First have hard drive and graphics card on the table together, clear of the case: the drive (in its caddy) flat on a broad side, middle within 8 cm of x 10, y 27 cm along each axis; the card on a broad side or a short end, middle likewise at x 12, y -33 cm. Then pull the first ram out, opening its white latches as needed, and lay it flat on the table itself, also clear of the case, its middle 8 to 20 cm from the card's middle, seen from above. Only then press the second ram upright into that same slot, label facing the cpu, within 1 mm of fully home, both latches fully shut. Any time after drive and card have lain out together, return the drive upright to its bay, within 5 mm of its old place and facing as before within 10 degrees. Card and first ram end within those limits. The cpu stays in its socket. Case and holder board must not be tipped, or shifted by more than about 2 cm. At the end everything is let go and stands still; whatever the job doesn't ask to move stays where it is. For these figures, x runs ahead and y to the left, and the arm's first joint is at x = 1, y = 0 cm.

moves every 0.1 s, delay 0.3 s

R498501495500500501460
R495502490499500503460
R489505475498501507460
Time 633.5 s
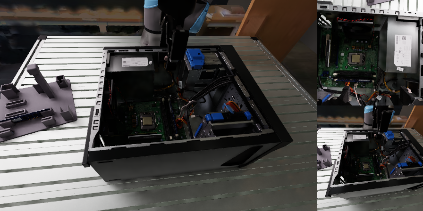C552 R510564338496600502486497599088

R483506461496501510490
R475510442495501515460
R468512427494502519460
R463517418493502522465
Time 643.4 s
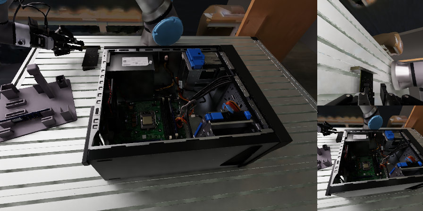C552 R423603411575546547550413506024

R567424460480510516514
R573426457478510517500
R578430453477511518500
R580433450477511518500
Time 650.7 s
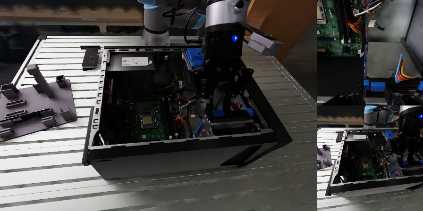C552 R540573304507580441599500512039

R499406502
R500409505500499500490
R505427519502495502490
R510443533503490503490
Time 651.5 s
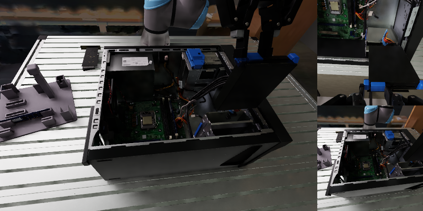C552 R541536307509581442599501516039

R541496607513468511490
R542497610513467511490
R542498612513467511490
R541498612513466512490
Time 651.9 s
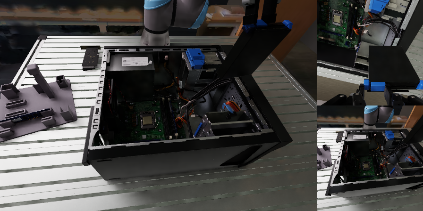C552 R549531327514586451593506537039

R540497612513466512490
R540497612513466512490
R539500612513466512490
R539504612513466512490
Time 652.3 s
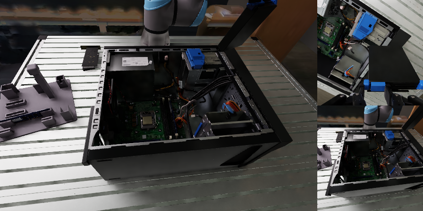C552 R559531353517592466579508561039

R535519607513468512490
R531532602512470513490
R523553588511475512490
R516570576509480512490
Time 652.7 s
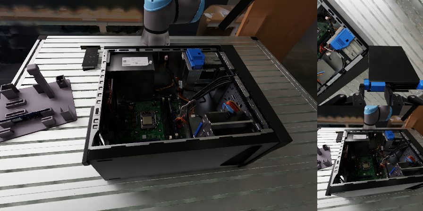C552 R570531380515597481557507582039

R510584560508485511490
R505593549506489510490
R502599542505491509490
R500602538505493509490
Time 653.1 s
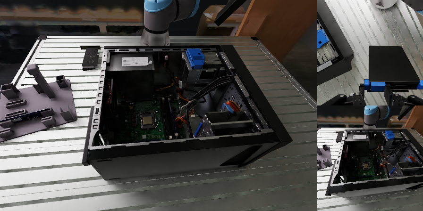C552 R577542402508599493538503593039

R502602533505494511490
R503600530506495513490
R511592520507496522490
R519585511509497529490
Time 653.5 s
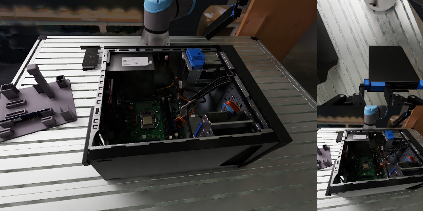C552 R578564412501600498530501595039

R525576503511498539490
R531569497512499545490
R530564495512499549490
R528561494512499550490
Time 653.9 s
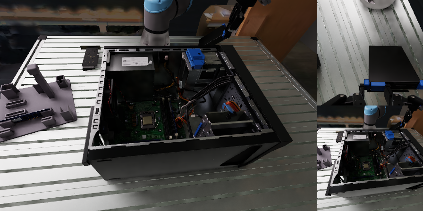C552 R580587418485599504526500596039

R522555495511499546490
R516548496510499541490
R510538498508499532490
R506529499506500525490
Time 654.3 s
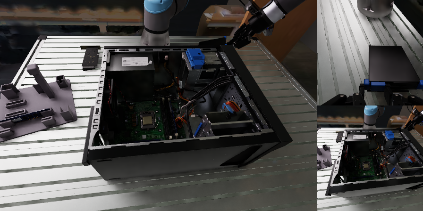C552 R588602417449585514526499597039

R503519499504500517490
R501511500502500510490
R500506500501500506514
R500503500501500503512
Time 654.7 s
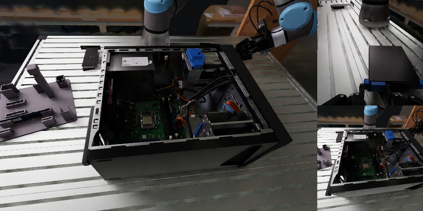C552 R591612416427566519526500597039

R500501500501500502512
R500500500501500501512
R500500500500500500511
hold
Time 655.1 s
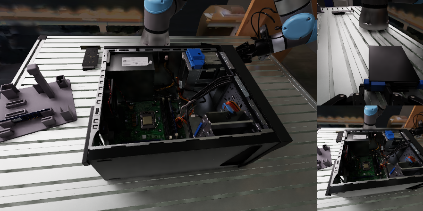C552 R591614416423561520526500597039

hold
hold
hold
hold
R505496499
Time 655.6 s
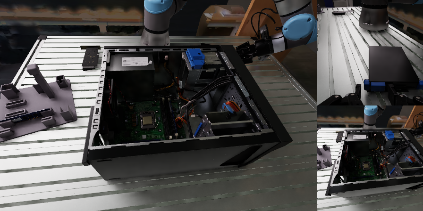C552 R591614416423560520526500597051

R510491497
R518478495501498500500
R524466493
R524444493502494499500
R522426494503492498500
R520409494504489496500
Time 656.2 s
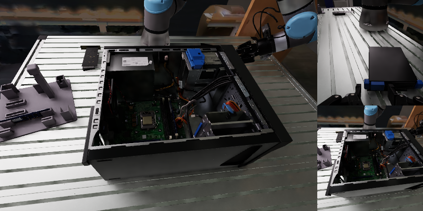C552 R593612415423561520526500597051

R519398495504487496500
R513393491505484494500
R509392487506482494500
R493403474508476491461
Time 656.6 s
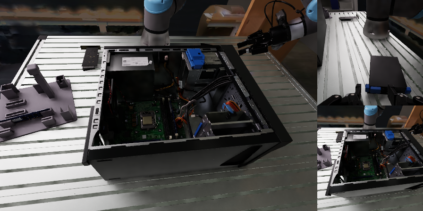C552 R599596414423561517520498598051

R480414463509470490461
R460435447511464487461
R445453434513459485490
R433469425514455484475
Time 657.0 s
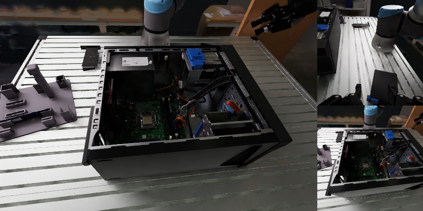C552 R601572411425565509505492600051

R426480420514453484491
R422486418514452484500
R420489418514452484500
R419490418514452484500
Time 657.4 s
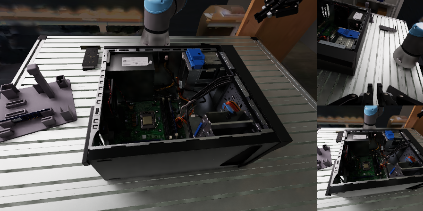C552 R590559396433574492471483594011

R418491417514451484500
R416493414514451484500
R414496411514450483500
R411502406513450483500
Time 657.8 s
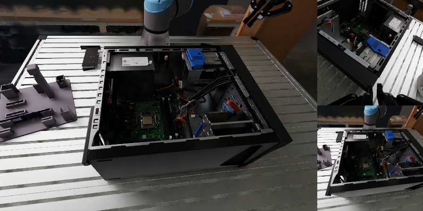C552 R572556378450584480436480574012

R409507401513450483500
R407515396512452483500
R406523392511453484500
R406532390510456485500
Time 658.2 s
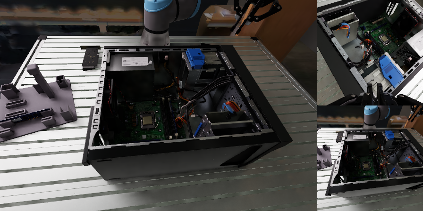C552 R557555362467592477414482548012

R407540390509459485500
R417555400507465487500
R429566413505471489500
R449578435503480493500
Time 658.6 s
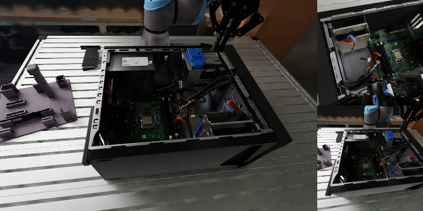C552 R541559342485597479402489518012

R467586454502488495500
R481589470501493498500
R490589480501497499500
R495575487
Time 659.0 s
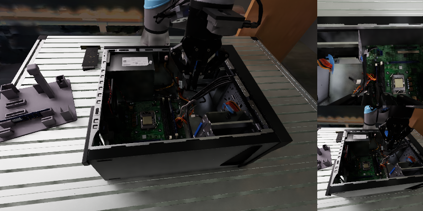C552 R524574321500598482400498492012

R497560491
R498540495
R499525497
R499514499
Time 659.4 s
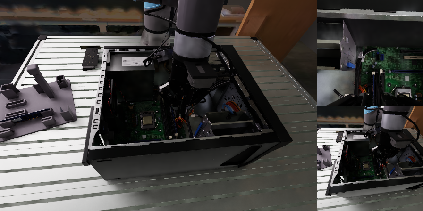C552 R521594315502598482401500488012

R499507499
R499504500
R499503500
R499502500
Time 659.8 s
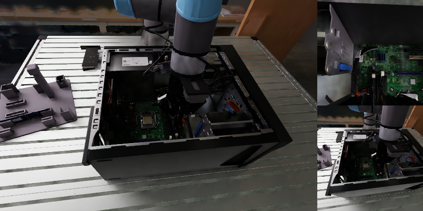C552 R521601314502598483401500488012

hold
R500506499
R500510498
R500516497
R501522496
R501523497
R501522497
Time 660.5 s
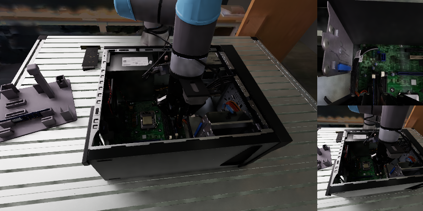C552 R521602314502598483401500488012

R500517498500500500493
R500511499500500500493
R500507498501500500493
R500504497
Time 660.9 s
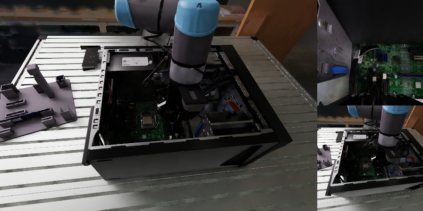C552 R521607313502598482401500488012

R501503495
R501502492
R501501492
R500501492
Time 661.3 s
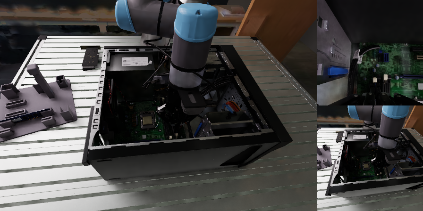C552 R521609313502598483401500488005

R500501494
R500501496
R500502498
hold
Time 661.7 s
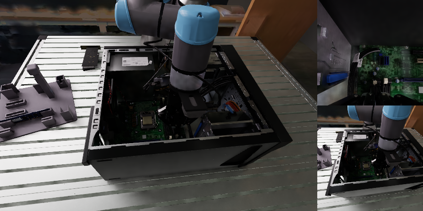C552 R521609311502599483401500488005

hold
hold
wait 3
R499499505500500500514
R498499511500500500507
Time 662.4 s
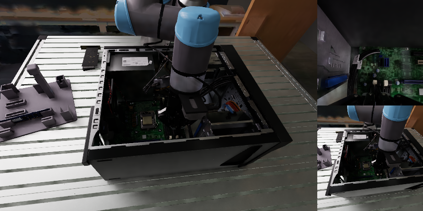C552 R521610310502599483401500488005

R496499524507500501507
R494498536514500502507
R492498551525500503500
R490498564533500504500
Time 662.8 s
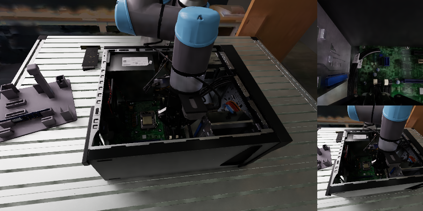C552 R522610311502599484401500488010

R490498565534500504500
R491497564533500504500
R493498553524500503500
R494499542516500502500
